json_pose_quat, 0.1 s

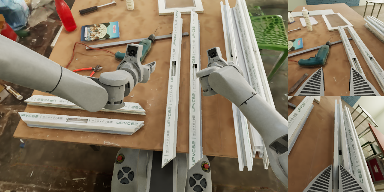R 753 -273 103, 70 -42 -58, -2 -82 57, 11. L 656 92 208, 79 -14 -60, -18 -98 -1, 63. Camera 122 9 833, 51 10 -85, 10 -99 -6
{"right": {"position": [0.753, -0.273, 0.103], "rotation": [0.281, 0.882, 0.104, 0.365], "gripper": 0.011}, "left": {"position": [0.656, 0.092, 0.208], "rotation": [0.037, 0.892, -0.082, 0.444], "gripper": 0.063}}

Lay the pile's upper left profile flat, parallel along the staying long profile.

{"right": {"position": [0.741, -0.266, 0.075], "rotation": [0.356, 0.856, 0.136, 0.350], "gripper": 0.000}, "left": {"rotation": [0.036, 0.892, -0.082, 0.444], "gripper": 0.065}}
